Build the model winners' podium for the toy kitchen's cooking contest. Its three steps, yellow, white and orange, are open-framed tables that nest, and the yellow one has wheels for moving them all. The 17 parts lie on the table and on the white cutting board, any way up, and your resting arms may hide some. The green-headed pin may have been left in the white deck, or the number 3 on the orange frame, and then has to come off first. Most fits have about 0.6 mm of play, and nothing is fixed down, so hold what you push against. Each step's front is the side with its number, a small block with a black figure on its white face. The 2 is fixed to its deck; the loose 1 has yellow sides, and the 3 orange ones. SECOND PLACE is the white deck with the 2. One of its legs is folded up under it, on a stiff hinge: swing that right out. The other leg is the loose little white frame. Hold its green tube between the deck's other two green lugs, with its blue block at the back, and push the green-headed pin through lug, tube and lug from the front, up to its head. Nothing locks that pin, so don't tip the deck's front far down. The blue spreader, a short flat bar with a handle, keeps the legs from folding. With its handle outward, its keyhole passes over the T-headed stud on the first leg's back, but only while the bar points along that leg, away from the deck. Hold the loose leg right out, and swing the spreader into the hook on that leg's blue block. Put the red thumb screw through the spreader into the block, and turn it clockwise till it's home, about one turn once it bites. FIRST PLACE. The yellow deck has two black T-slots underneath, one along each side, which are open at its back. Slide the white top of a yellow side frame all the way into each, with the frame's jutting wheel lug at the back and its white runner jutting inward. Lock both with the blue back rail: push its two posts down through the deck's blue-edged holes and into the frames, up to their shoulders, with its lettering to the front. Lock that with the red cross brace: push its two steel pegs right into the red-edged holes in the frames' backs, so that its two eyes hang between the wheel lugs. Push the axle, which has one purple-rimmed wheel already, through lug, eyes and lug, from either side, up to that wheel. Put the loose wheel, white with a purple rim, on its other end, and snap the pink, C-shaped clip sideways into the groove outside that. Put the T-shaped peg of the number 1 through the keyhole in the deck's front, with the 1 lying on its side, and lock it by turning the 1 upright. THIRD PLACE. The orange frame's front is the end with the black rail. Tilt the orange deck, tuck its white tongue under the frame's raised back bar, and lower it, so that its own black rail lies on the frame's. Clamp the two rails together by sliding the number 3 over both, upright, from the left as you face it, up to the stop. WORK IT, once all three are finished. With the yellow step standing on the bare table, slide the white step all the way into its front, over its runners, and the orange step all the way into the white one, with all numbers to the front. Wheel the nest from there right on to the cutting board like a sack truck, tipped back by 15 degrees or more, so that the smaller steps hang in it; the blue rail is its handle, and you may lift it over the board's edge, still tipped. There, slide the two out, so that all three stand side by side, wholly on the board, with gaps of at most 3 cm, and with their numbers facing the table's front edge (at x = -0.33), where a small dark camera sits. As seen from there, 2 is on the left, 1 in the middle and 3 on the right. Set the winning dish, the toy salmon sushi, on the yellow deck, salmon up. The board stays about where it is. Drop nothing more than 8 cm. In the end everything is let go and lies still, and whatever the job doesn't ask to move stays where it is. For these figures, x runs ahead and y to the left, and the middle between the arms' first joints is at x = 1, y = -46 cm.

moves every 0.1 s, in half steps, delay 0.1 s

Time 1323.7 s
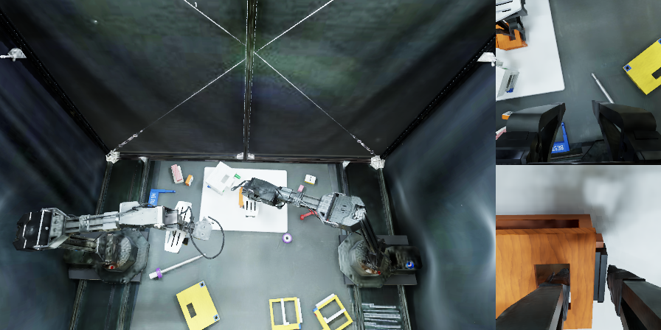C565 R507802352497600500497500400022 L458752312525597502521493598033

R495492503502500501510 L515556564498504509518
R488472508502500507500 L518566592495506509500
R487470507502500507500 L520570622495504506500
R488472506503500505500 L520568637494504501500
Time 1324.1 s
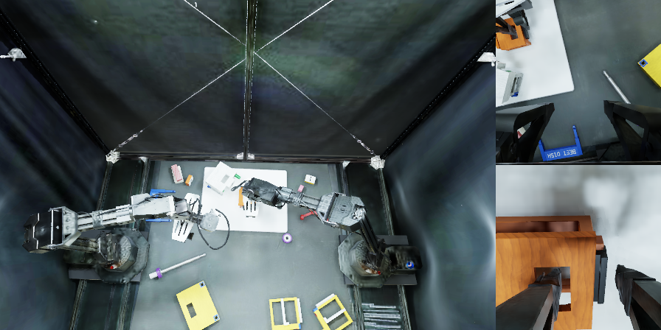C565 R507802352497600500497500400032 L461761323520598500526495596062

R491464505 L509568641494502498500
R489450504502500507500 L495572640494502498500
R491432495502492507500 L477578636494500498500
R494418488503484505500 L464580633494500495500
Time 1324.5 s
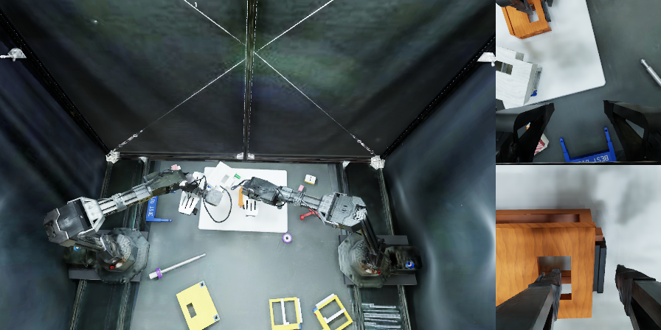C565 R507799352497600500498500400032 L461775347519598495530499595062

R509410474505464507500 L450578632495498493500
R520410462505446507500 L441578627496496492500
R533410452508430506500 L438570612498496490500
R537410448508422506500 L436564598499496492500
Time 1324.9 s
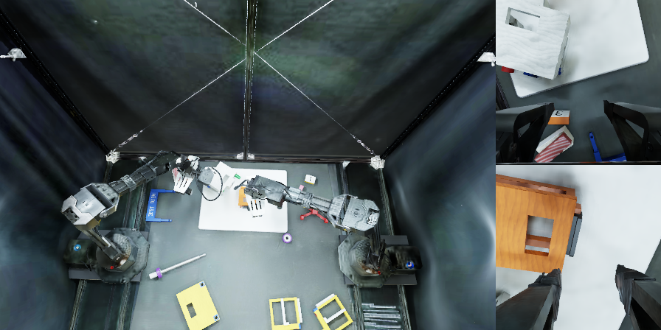C565 R509786348495600502522503403032 L452789369521597492531501595062

R543412444509420508500 L451546571499496494500
R547414445512418507500 L465530549
R550420445512418507500 L485512524
R554426446513418506500 L498502512
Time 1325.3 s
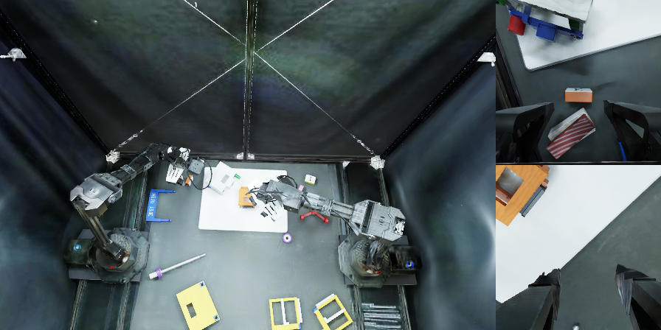C565 R516771338489599504567510426032 L443798380523597491530501596062

R553438453512424504500 L502494507
R552446455512430504500 L502494507
R541462469510448503500 L502492504
R527472476507464503500 L501494506
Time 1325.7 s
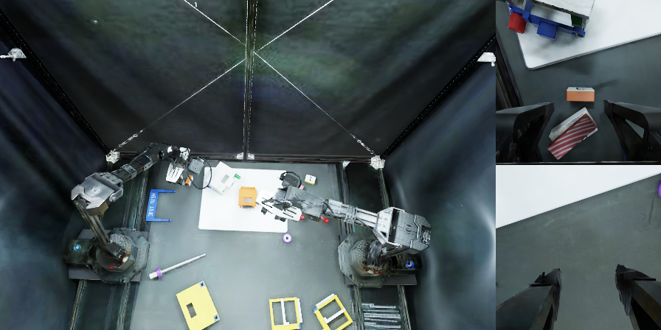C565 R524761330485599505592516465032 L443799381523597491530501595062

R514488489504480501500 L501494506
R505496497502490501500 L499494504
R499502502500498500500 L498494499
R495508506 L497492495
